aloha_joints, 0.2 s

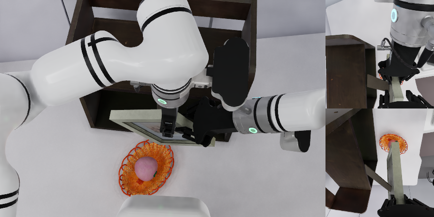R joints 41 43 -107 -122 -68 -48 337, 303 -57 386, 26 67 -69, -96 22 -15, 20. L joints -122 -77 134 59 70 103 -156, 300 -34 425, 14 -4 -99, -96 22 -15, 44. Camera -3 1 1094, 43 -3 -90, -6 -100 0
[-2.136, -1.340, 2.337, 1.023, 1.230, 1.796, -2.729, 0.71, 0.707, 0.742, -1.863, -2.134, -1.180, -0.842, 5.875, 0.32]

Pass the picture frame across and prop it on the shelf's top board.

[-2.165, -1.333, 2.331, 0.975, 1.224, 1.833, -2.706, 0.72, 0.707, 0.742, -1.863, -2.134, -1.180, -0.842, 5.875, 0.01]
